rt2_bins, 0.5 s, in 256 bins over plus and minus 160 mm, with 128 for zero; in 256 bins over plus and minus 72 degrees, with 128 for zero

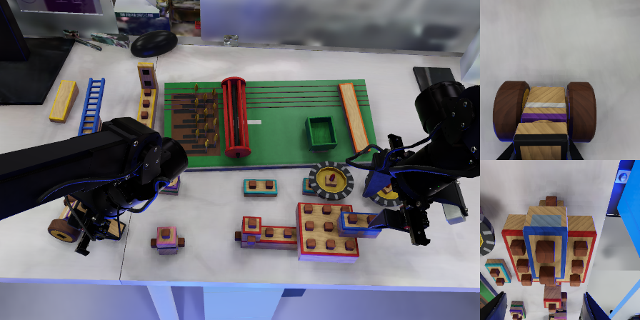R 313 -202 139, -1 34 -94, -100 -5 -1, 51. L 304 258 61, 10 63 -77, 99 -15 1, 31. Camera -10 8 700, 57 0 -82, 7 -100 5

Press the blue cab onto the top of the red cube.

0 128 128 128 128 128 128 104 128 128 128 128 129 128 114
